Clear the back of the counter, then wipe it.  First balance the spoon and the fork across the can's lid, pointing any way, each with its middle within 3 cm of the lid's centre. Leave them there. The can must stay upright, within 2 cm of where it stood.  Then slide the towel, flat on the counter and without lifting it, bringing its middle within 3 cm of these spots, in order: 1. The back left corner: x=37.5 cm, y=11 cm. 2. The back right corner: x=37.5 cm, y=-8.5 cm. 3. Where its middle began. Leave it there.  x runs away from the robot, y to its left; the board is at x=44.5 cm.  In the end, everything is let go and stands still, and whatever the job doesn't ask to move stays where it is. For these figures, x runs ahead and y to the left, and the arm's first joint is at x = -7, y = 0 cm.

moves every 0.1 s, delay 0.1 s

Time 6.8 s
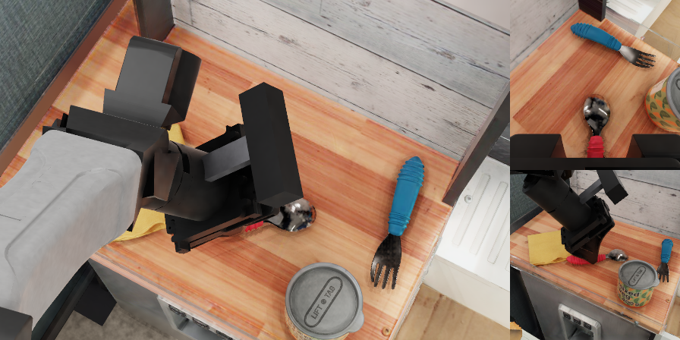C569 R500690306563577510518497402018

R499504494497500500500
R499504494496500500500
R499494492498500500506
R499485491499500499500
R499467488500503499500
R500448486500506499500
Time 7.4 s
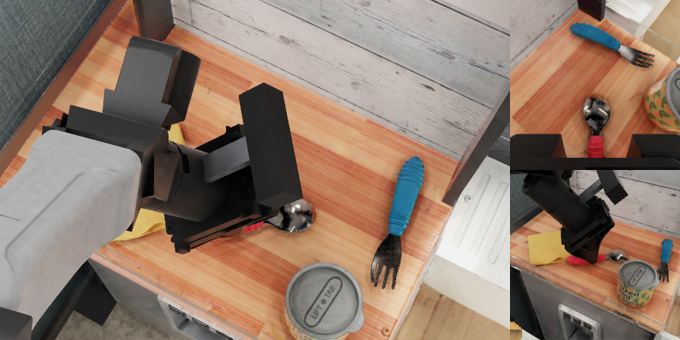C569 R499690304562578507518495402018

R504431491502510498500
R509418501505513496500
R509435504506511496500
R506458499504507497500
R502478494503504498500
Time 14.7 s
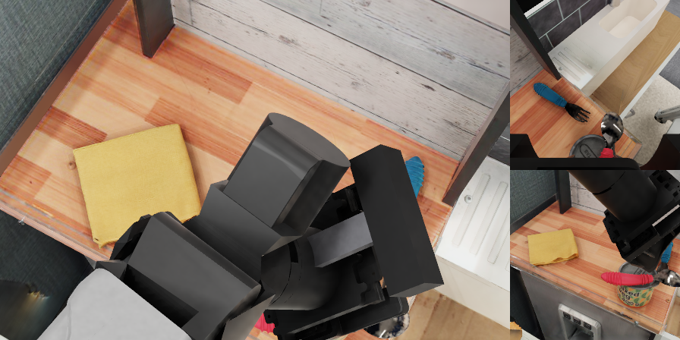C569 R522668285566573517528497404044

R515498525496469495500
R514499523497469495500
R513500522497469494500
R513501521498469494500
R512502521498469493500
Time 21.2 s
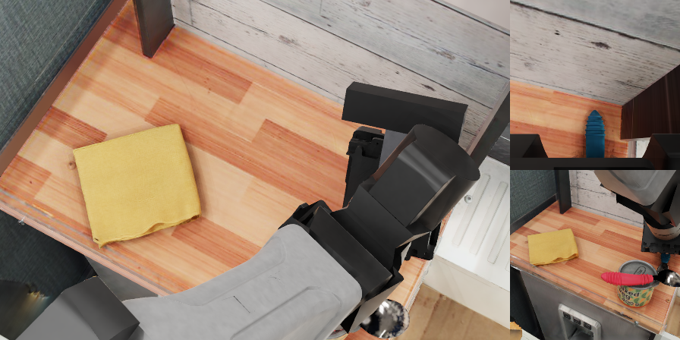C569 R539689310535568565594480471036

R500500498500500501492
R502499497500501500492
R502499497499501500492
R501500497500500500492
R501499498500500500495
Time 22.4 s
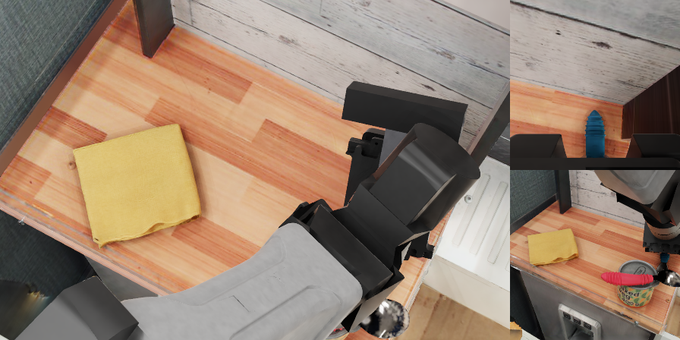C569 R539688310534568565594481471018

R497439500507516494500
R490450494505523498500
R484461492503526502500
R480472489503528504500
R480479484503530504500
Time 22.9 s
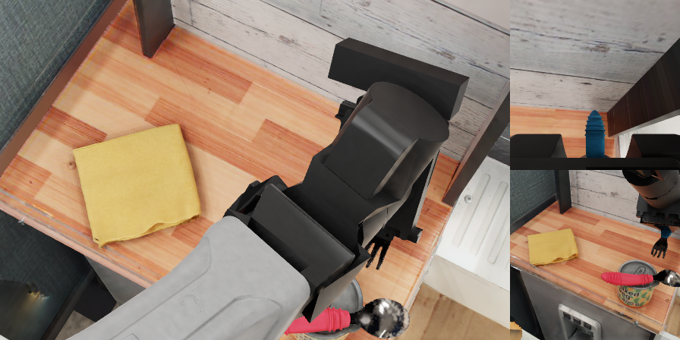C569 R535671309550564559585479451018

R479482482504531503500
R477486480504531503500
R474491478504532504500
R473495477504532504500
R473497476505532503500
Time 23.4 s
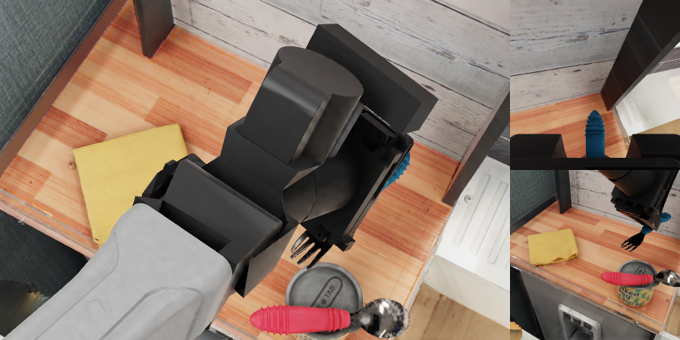C569 R526667304562565543567483428018

R472498475505532503500
R472497475506532502500
R473497476506532501500
R482496481506525500500
R484497482505523500500
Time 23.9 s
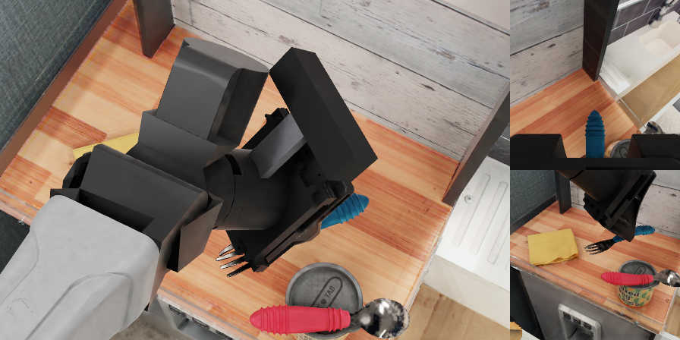C569 R514668298570568522540487409018

R486495484506521499500
R485494486506519499500
R487492491506515498500
R491490493506513498500
R493489495507512497500
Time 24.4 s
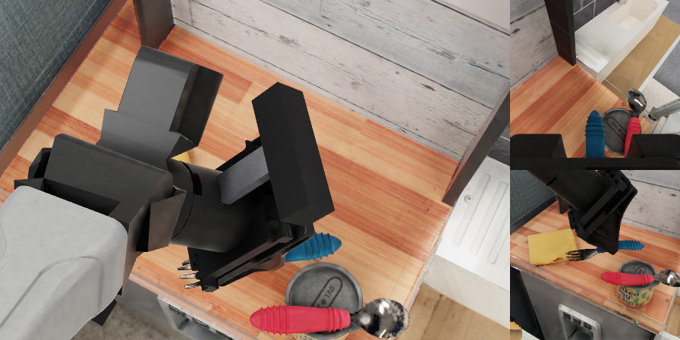C569 R508670292572569506519488403018

R494488497507511497500
R494487499507510497500
R495487500507509497500
R495487501507509497500
R498488503507507496500
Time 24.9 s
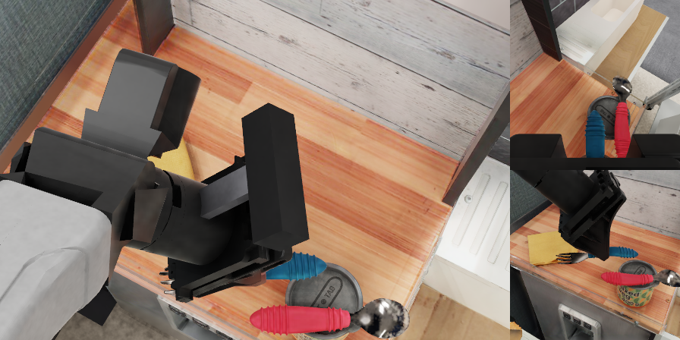C569 R504670289572569499509489401018

R500488504506505496500
R502489505506503496500
R502489506506502497500
R502489507506501497500
R502489507505501497500
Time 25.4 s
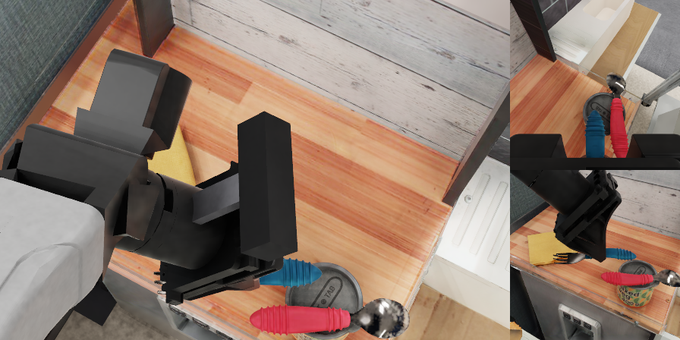C569 R504670288572569497505490401018

R502489507505500497500
R502490506504500498500
R502494503503500498500
R501498502
hold
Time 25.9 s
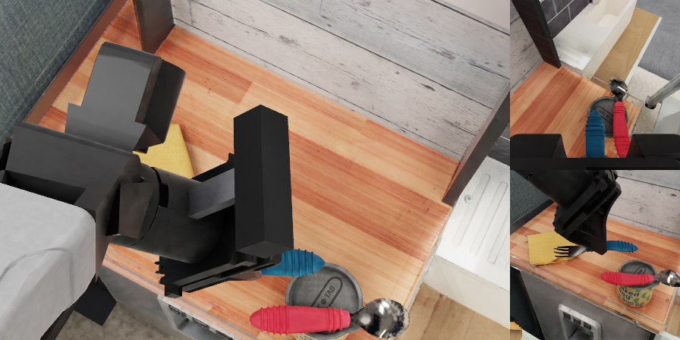C569 R504667290574567499504494400018

R500502501
hold
R500502500
R500502499
R499502499
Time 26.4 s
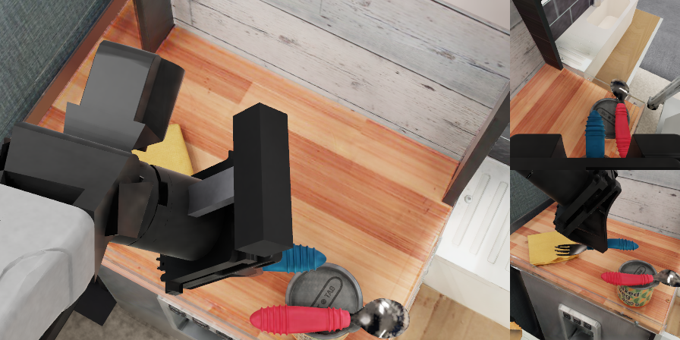C569 R505667290575567500504495400018

R499502498
R499502498
R499502498
R510503496500500500500
R521504495501500499500
R530505494503500499500
R533503495504500499500
R526501500505498499500
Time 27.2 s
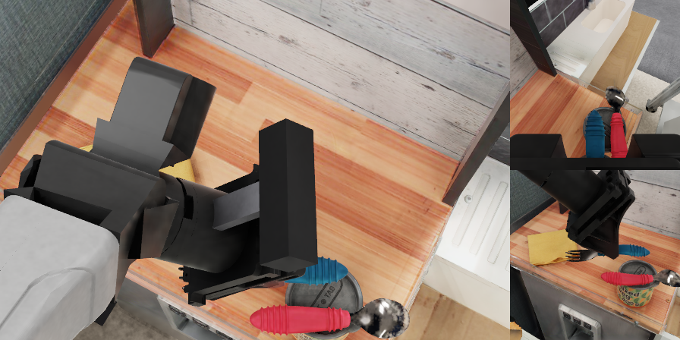C569 R512669287576565498501496400018

R519503504503496500500
R514505505502496501500
R512507503501497502500
R510510501500498502500
R506513500498498503500
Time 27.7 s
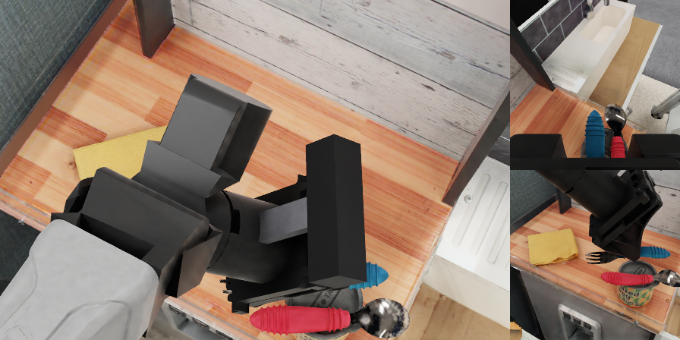C569 R518669288577564501502500400018

R502516500496498504500
R500518500495498505500
R499518500495498505500
R500514500497498504500
R500510500498498503500
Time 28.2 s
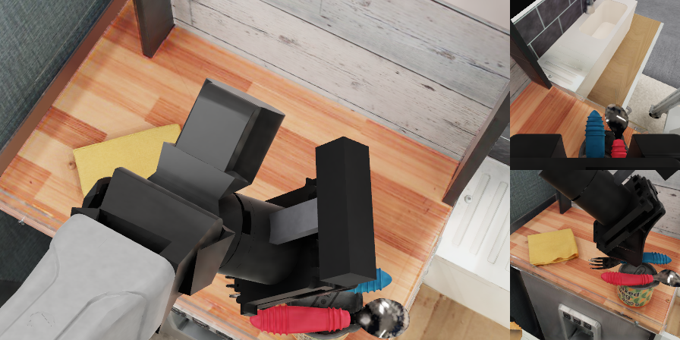C569 R519673287575566499502496400018

R500508500498499503500
R500508499498499503500
R500508499498499503500
R500507499498499503500
R500506499
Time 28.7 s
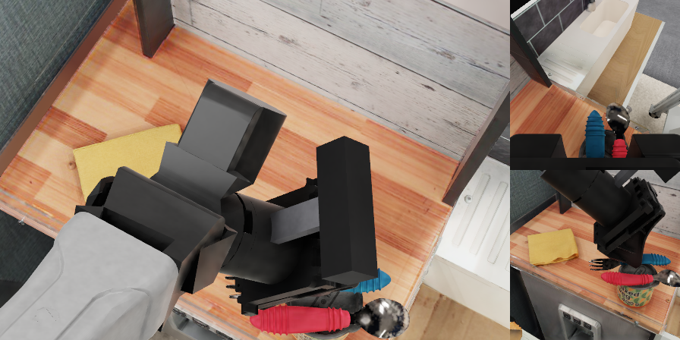C569 R519674288575566499503495400018

R500504500
hold
hold
hold
hold
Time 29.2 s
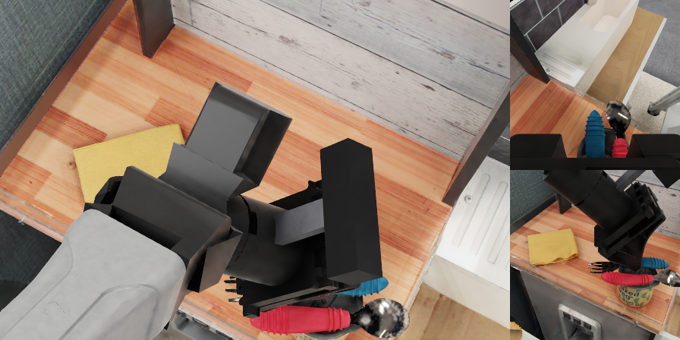C569 R518675287574568499504494400018

hold
R501499500501500499514
R501499500501500499509
R501499500501500499506
R500499500500500500494
R499499499500500500505
hold
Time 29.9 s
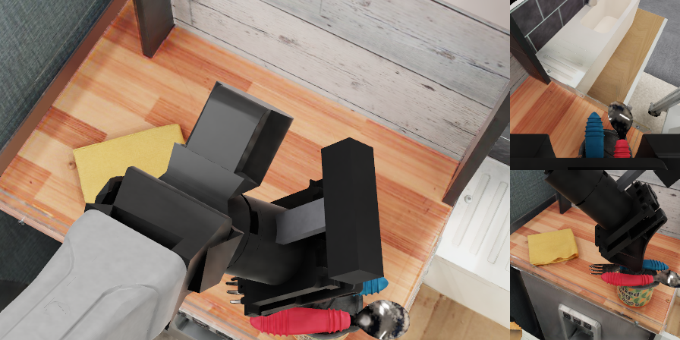C569 R519675288574567499504495400026

hold
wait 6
R500491500502500498500
R500483501505500497500
R492475505506494497500
R484471509506489497500
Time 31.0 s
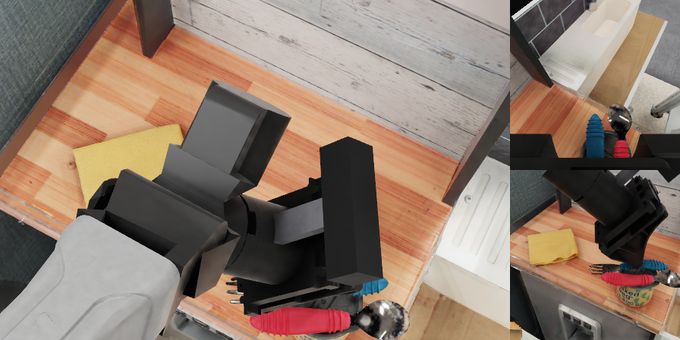C569 R519671288575566502504498400026

R473478513502481500516
R465487518499475502516
R461499518495472504508
R461506516494471504500
R462509516494471504500
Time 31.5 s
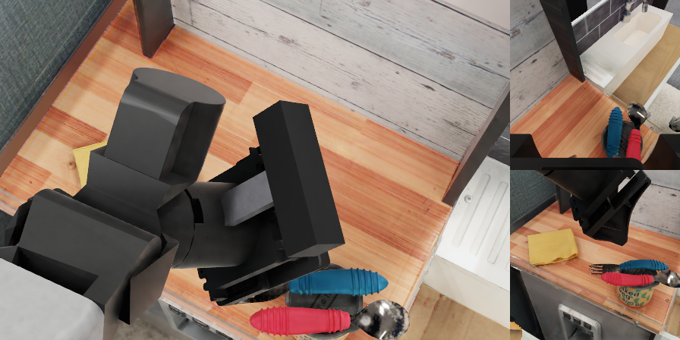C569 R508663294572565525531503405041

R463510517495471503500
R464509519496471502500
R464509521497470502500
R464509521498470501500
R464509522499470501500
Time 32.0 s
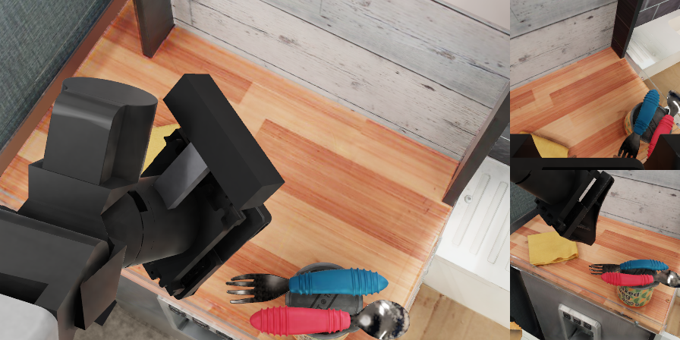C569 R494667298557570543562498421041

R464510522499470501500
R465509522499471501500
R475506518500478500500
R477507516500480500500
R479508514499482500500
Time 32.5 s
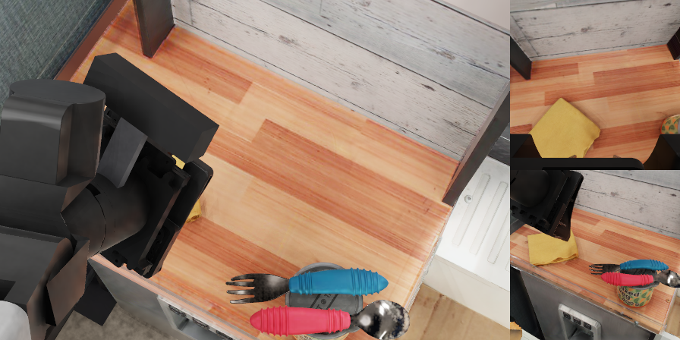C569 R483670303540572556583498444041

R478510514499482500500
R482509512499485500500
R484509511499488500500
R487508509499489500500
R487508509499490500500
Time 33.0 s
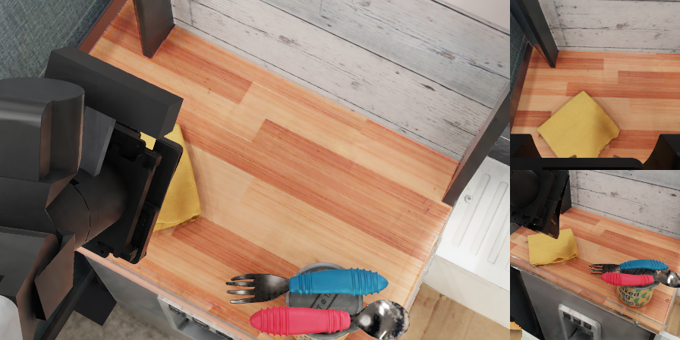C569 R477671306530573562591498459041

R488508509499491500500
R488509508498491499500
R487509508498491499500
R490507507499492500500
R493506506500495500500
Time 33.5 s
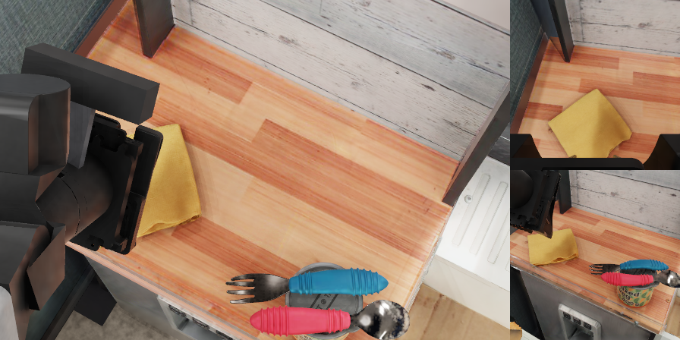C569 R474673307524574563594497467041

R496505506500497500500
R497505505
R497505504
R497505504
R497504504
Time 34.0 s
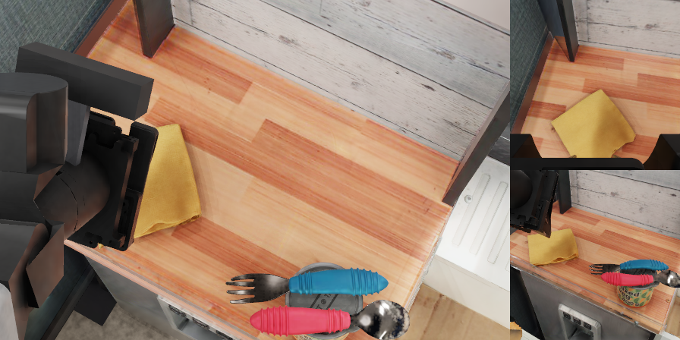C569 R473673308523574563595497469041

R498502502
R499501501
hold
hold
hold
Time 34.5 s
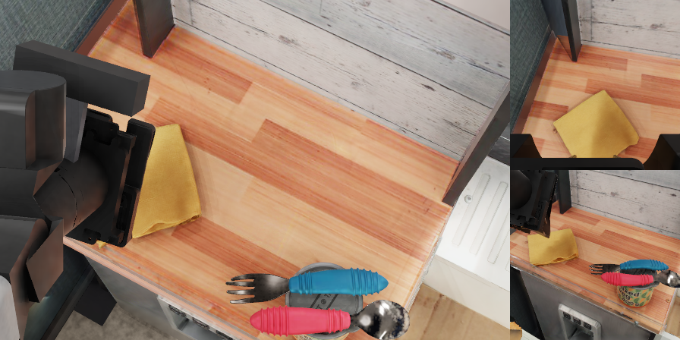C569 R473674309523574564595497470041

hold
R504508510502500500500
R508516520504500499500
R512525529505500499500
R515526534507500499500
R514514529508501499500
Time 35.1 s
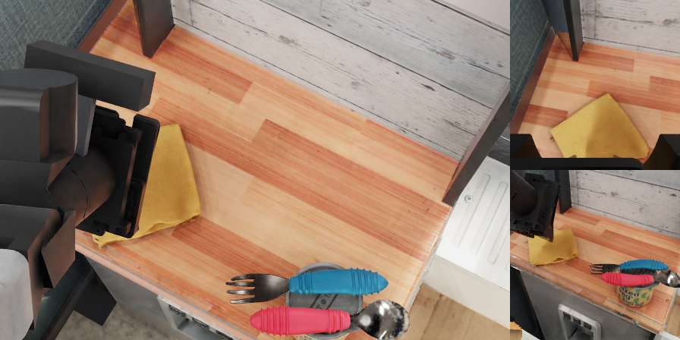C569 R474683314522574564596497471041

R511510521506501499500
R507510513503500500500
R506514506499500500500
R505518500496501501500
R512513509496501501500
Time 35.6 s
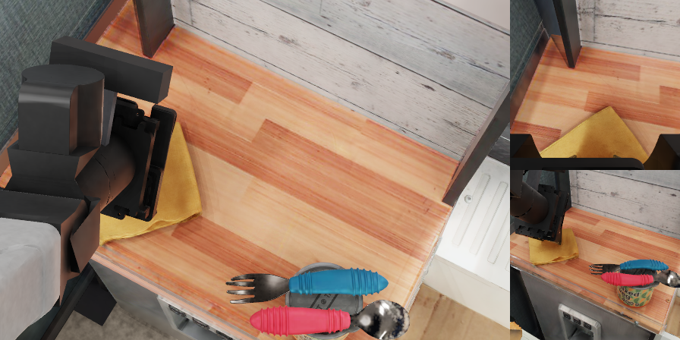C569 R475687319522571567596497471041

R519513519495502501500
R525512527495501501500
R526513527494501501500
R522513520493500502500
R520514517493500502500
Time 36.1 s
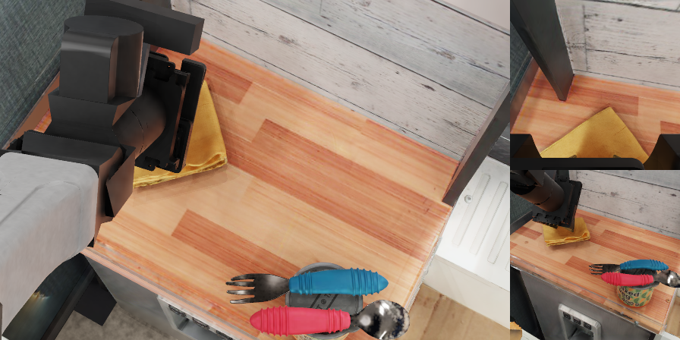C569 R483687332523569568595497470041

R519514514492500502500
R526514498492501502500
R533515482492501502500
R539515468491501502500
R543515462491501502500
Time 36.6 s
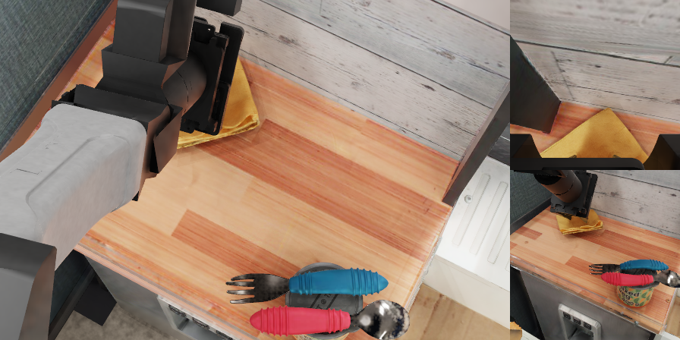C569 R492687339520569570596500473041

R540515462491502500500
R538515460491502500500
R536515461491501501500
R531514463491501501500
R534514461491501501500
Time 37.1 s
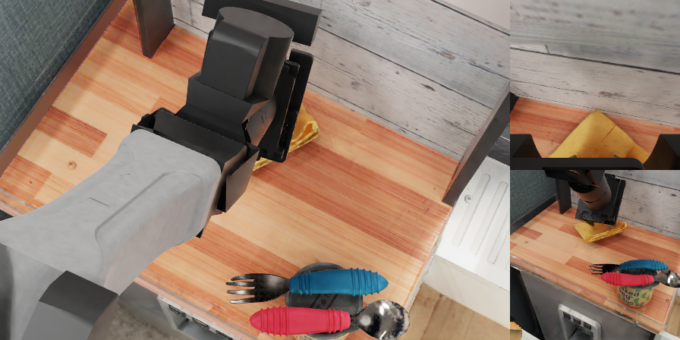C569 R506688333521568570596499471042

R535514459491501501500
R530514461491501502500
R531514460491501502500
R531514461491500503500
R526514465491500503500
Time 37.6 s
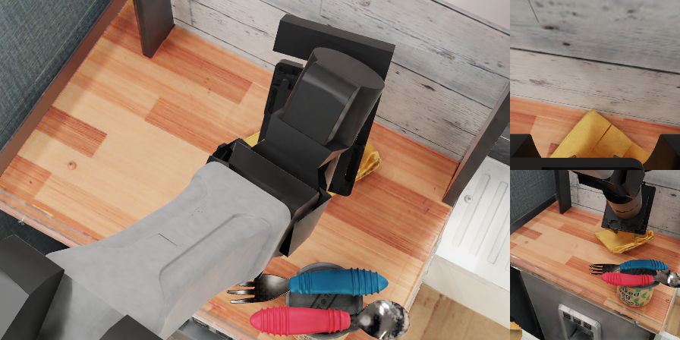C569 R521688324523568570596498471042

R527514466491501504500
R526514469492500504500
R502514477492500504500
R478514482493500504500
R469514486493500504500
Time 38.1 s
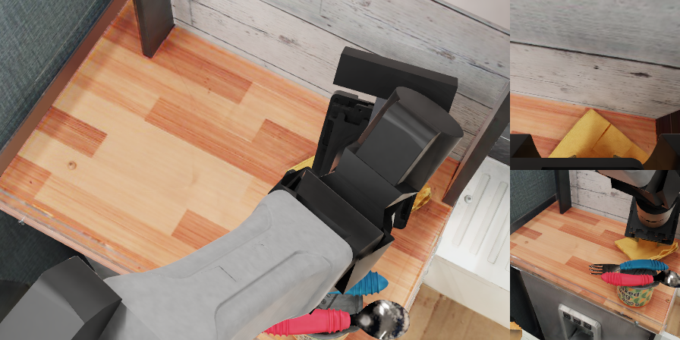C569 R530688317525569569595496470042

R456514487492501505500
R452513489493502506500
R449514488493503506500
R447513487493503506500
R449513487493504506500
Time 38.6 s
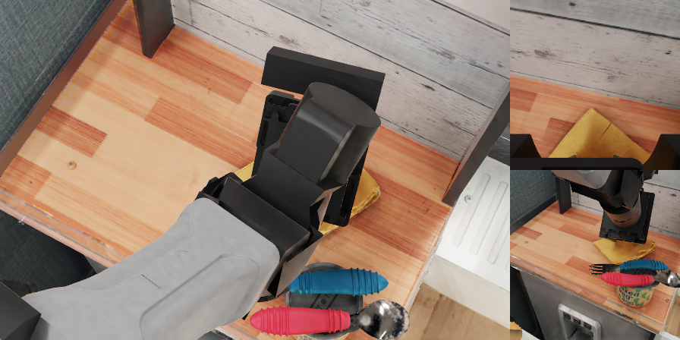C569 R516688318523569569596494473042

R452513487493505506500
R452513487493505506500
R452513487493505505500
R453512486493505505500
R453512486493506505500
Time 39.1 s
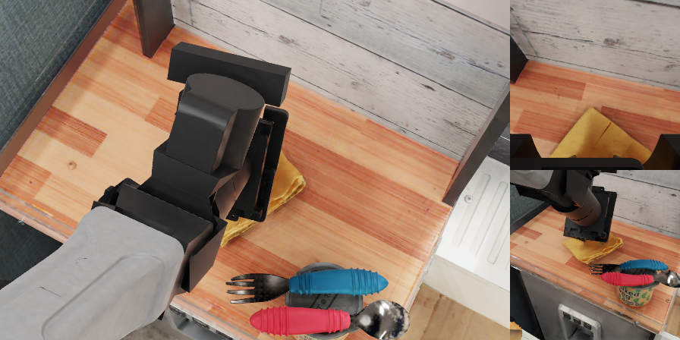C569 R498688319522569569597495474042

R453512485493506505500
R456512485493506504500
R460512485493506504500
R465512485493506504500
R479509484494506504500
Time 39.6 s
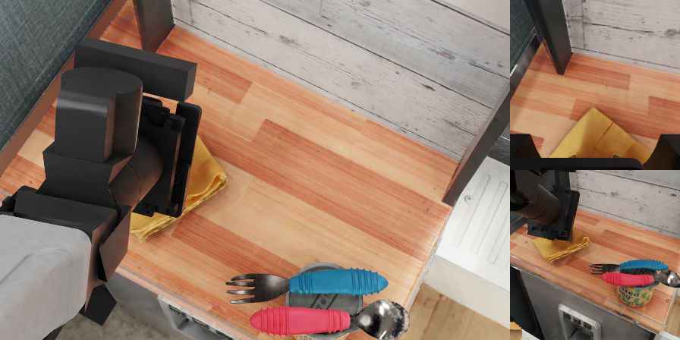C569 R479688320522569569596495474042

R489506484495505503500
R498500485496505503500
R499494488498504502500
R500483491502503501500
R501472496506503500500
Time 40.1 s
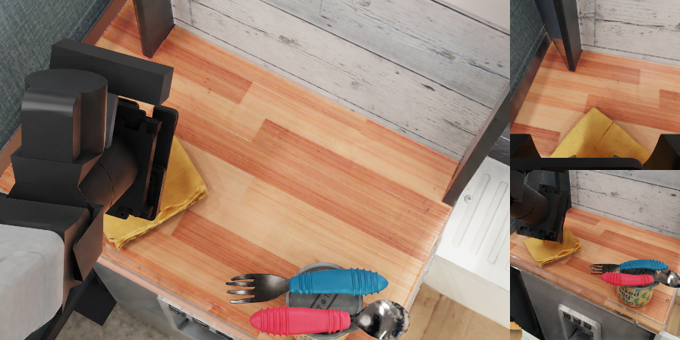C569 R476687319522569569596497472042

R495460489507502501516
R489454481505502502516
R482458467501502503524
R478466456497502503514
R486484463494503503509
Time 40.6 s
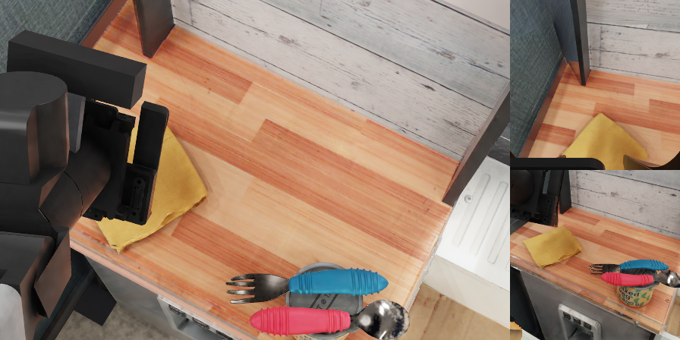C569 R471668314520561577597501474076

R495500472493504502500
R502510482492505502500
R503510487493504501500
R503506491495504501500
R503504493497504501500
